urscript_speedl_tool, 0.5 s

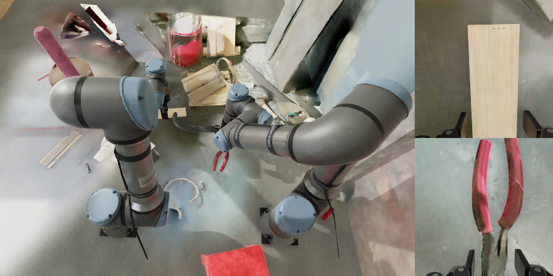R 111 1000 526, -5 98 -17, -95 0 32, 47. L -186 1004 698, 0 100 1, -12 -1 99, 64. Camera 1019, 2 87 48, 100 -2 0

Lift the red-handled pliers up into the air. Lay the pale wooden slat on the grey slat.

speedl(in_tool([-0.001, 0.001, 0.001, 0.00, 0.00, 0.00]), a=5) # right
rq_move(116) # right
speedl(in_tool([0.000, 0.000, 0.000, 0.00, 0.00, 0.00]), a=5) # left
rq_move(67) # left
